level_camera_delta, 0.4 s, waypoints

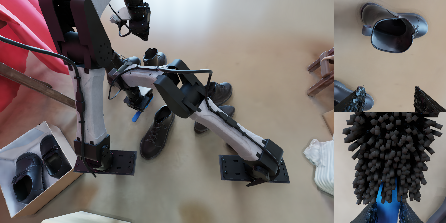R -157 642 352, 2 100 -2, 91 -3 -42, 23. L -105 388 567, 9 97 24, 5 -25 97, 49. Camera 705, -4 89 46, 100 4 0

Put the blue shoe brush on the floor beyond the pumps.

R497495502501499502477 L497495502502499502501
